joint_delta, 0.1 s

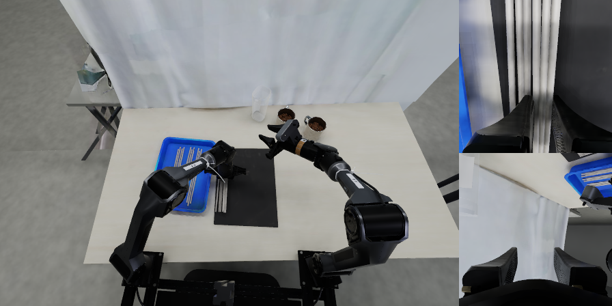R joints -12 95 -53 -78 -42 50, 417 -134 237, 63 69 -36, -75 65 -9, 43. L joints -40 132 -95 -1 60 -37, 334 18 22, -3 2 -100, -4 -100 -1, 17. Camera -39 -18 928, 48 2 -88, 0 -100 -2

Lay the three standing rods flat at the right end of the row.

R500500500500500500501 L501503495499504501514
